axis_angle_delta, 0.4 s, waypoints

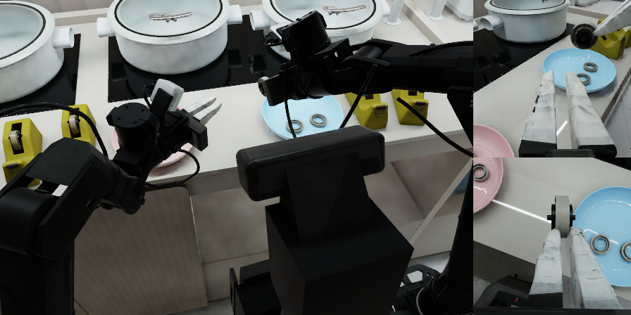R 410 -127 182, 74 20 -64, 26 -97 0, 10. L 405 -8 173, 55 -84 -1, -84 -55 0, 10. Camera -124 101 658, 61 -18 -77, -28 -96 0

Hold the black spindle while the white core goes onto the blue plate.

right position: -0.8 4.0 0.4; rotation: 0.02 -0.22 0.98 3.5; gripper: 0.0
left position: 0.0 -0.1 0.0; rotation: 0.47 0.58 0.66 0.2; gripper: 0.9
